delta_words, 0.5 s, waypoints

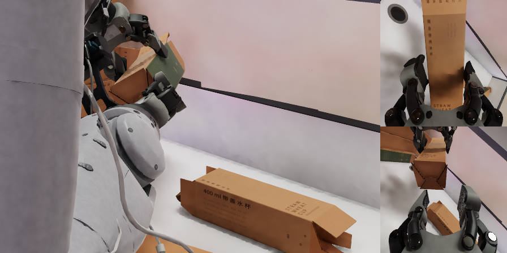R -53 251 816, 12 2 99, 82 -57 -8, 56. L -76 239 986, 52 73 44, 84 -52 -13, 67. Camera 452, 0 34 94, 100 0 0

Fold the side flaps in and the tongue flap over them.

R right 47 up 7 near 53 tipnear 4 cw 7 tipleft 8 open 16 L left 9 down 36 away 3 tipaway 5 cw 10 tipleft 15 close 4
